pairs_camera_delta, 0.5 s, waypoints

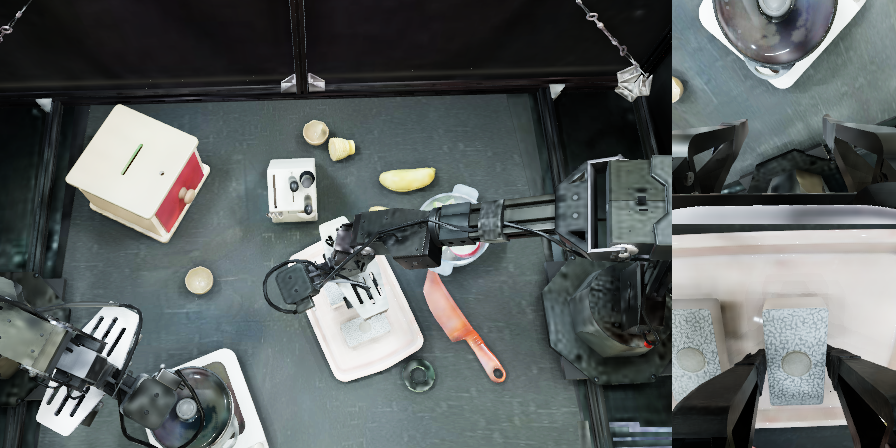R 20 99 1013, -11 39 91, -40 -86 32, 36. L -290 195 835, -2 36 93, -44 84 -33, 62. Camera 1007, 1 -36 -93

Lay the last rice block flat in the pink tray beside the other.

R: position x=+2 y=+3 z=+4 rotation rx=-0.4 ry=+0.8 rz=-0.3 grip=+18 | L: position x=+0 y=+0 z=+0
